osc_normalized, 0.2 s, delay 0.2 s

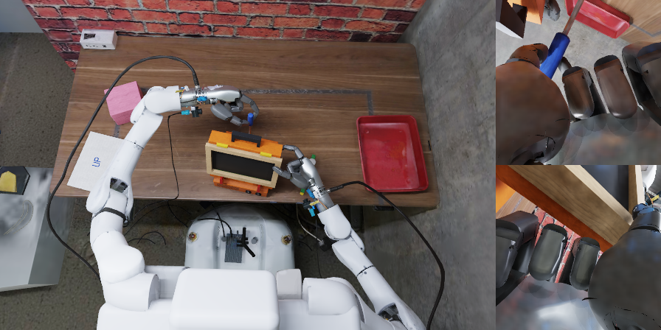R 408 -127 229, 24 96 17, -94 19 27, 65, tips -27 -120 250, -26 -198 252, -3 -137 150, 18 -140 143, 34 -152 127. L 509 -34 315, -56 -68 -47, 77 -63 -1, 14, tips -42 154 234, -42 177 235, -19 146 142, 0 150 132, 19 159 122. Camera 29 -29 1306, 32 0 -95, 3 -100 1

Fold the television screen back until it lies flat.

[0.000, 0.000, 0.000, 0.000, 0.000, 0.000, -0.41, 0.000, 0.000, 0.000, 0.000, 0.000, 0.000, 0.000, 0.000, 0.000, 0.000, 0.000, 0.000, 0.000, 0.000, 0.000, -0.004, -0.003, 0.002, 0.000, 0.000, 0.000, 1.00, 0.000, 0.000, 0.000, 0.000, 0.000, 0.000, 0.000, 0.000, 0.000, 0.000, 0.000, 0.000, 0.000, 0.000, 0.000]
